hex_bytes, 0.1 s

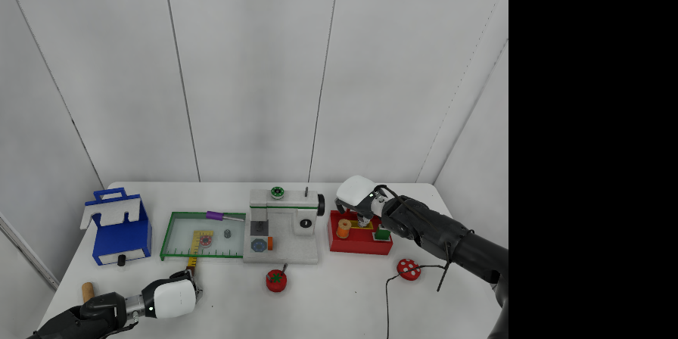R 269 706 570, -3 100 -4, -64 1 77, 48, tips -61 118 175, -55 189 167, -41 122 106, -58 127 97, -85 124 93. L -190 811 420, 2 64 77, 100 0 -2, 21, tips -6 131 184, -6 173 179, 5 124 115, 24 130 113, 45 130 116. Camera 828, -1 67 74, 100 1 0

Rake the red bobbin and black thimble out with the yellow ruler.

8008008008008008006F780080080080080080080080080080080080080080080079E7FD78A800800800FFF800800800800800800800800800800800800800800800
